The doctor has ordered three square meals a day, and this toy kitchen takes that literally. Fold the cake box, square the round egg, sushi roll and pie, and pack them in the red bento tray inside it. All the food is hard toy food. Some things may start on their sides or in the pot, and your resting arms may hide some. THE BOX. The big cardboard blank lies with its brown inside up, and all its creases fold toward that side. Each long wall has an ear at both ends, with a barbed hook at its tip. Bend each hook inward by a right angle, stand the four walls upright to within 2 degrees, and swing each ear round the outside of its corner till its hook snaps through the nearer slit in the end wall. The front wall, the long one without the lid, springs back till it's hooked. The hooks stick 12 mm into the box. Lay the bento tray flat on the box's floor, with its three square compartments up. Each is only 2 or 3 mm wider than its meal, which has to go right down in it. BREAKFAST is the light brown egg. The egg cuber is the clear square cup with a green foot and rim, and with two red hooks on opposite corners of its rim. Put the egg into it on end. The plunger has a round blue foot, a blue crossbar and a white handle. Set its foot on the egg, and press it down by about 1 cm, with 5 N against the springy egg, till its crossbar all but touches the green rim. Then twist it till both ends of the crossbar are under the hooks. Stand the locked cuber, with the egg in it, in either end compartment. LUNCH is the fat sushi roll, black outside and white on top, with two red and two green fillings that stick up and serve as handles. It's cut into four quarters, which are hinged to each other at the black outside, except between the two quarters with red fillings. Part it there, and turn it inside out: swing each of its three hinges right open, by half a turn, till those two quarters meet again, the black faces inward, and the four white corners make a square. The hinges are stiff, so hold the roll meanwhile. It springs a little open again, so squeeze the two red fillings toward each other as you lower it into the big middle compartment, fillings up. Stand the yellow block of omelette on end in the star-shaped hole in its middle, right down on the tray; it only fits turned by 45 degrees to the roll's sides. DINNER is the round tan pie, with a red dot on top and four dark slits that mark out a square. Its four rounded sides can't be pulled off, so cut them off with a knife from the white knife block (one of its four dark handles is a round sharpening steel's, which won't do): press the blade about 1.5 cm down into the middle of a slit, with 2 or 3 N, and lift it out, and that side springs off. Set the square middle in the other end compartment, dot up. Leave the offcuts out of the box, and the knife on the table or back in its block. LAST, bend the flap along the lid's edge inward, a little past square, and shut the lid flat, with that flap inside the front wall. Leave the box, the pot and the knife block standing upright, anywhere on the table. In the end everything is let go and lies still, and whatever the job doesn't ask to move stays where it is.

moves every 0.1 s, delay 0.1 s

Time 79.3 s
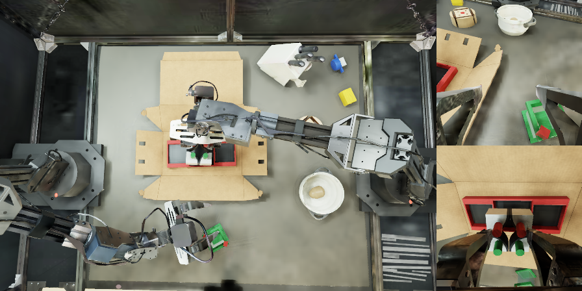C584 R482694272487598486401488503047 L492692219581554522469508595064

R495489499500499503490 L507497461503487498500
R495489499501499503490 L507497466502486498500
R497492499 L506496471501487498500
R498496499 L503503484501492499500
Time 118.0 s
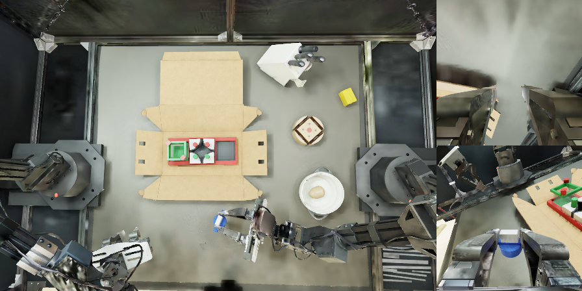C584 R491689220405522521473473407027 L436689214491596525596501528029

R485513483511501504490
R489518490510502502490
R492520493510502501490
R494516493508502501490
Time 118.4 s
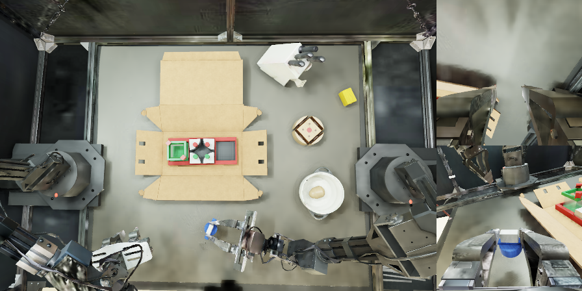C584 R487697215405517525472486405027 L436689214492596525596501528029

R495512494506501501490
R497504496503501501490
R499497498
R500493499
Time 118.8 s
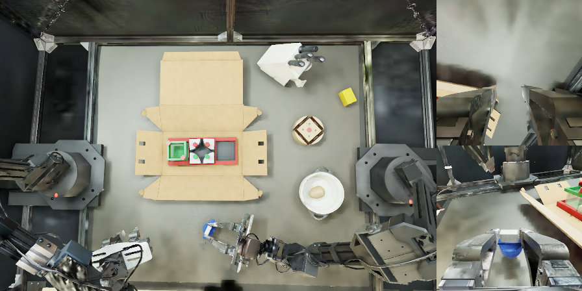C584 R486702213405515528471492405027 L436689214492596525596501528029

R500493500
R500493500
R500498500
R500502499
R500505499
R500505498
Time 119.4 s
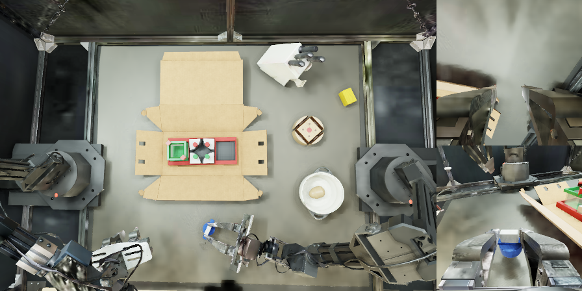C584 R486702214405515528471492405027 L436689214492596525596501528029

R499504498
R499505500
R500507500
R500508499
